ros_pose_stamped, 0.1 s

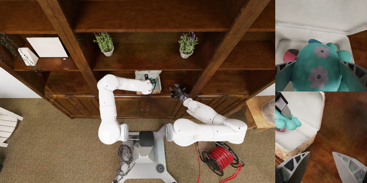R 476 -268 147, 86 34 -37, 46 -83 32, 45. L 551 -53 121, 65 -14 -75, 4 -97 22, 70. Camera -187 41 1264, 49 1 -87, 0 -100 -1
right_pose: {position: {x: 0.4758, y: -0.2679, z: 0.1468}, orientation: {x: -0.774, y: -0.292, z: -0.561, w: 0.008}}
right_gripper: {position: 0.0455}
left_pose: {position: {x: 0.5505, y: -0.0531, z: 0.1209}, orientation: {x: 0.933, y: 0.058, z: 0.340, w: 0.099}}
left_gripper: {position: 0.0699}

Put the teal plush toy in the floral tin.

right_pose: {position: {x: 0.4758, y: -0.2676, z: 0.1470}, orientation: {x: -0.774, y: -0.293, z: -0.562, w: 0.008}}
right_gripper: {position: 0.0454}
left_pose: {position: {x: 0.5545, y: -0.0651, z: 0.1101}, orientation: {x: 0.934, y: 0.060, z: 0.338, w: 0.102}}
left_gripper: {position: 0.0296}
